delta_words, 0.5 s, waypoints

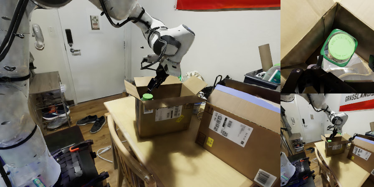R 79 353 698, -34 91 25, 60 0 80, 75. Camera 602, 1 48 88, 100 -3 0

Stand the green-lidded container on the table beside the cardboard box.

R left 23 down 63 away 15
